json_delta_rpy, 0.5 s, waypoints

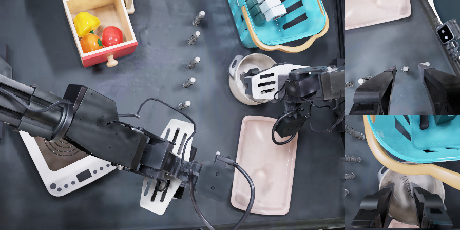R 36 -139 41, 23 20 -95, 20 -97 -15, 30. L -171 44 120, -23 -57 -79, -93 37 0, 31. Camera -120 202 715, 10 -22 -97, -3 -97 22

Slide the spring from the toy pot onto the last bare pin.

{"right": {"position": {"x": 3.1, "y": -1.9, "z": -21.2}, "rotation": {"roll": -0.3, "pitch": 0.0, "yaw": -0.4}, "grip": 0.53}, "left": {"position": {"x": 0.2, "y": -0.1, "z": 0.0}, "grip": 0.53}}
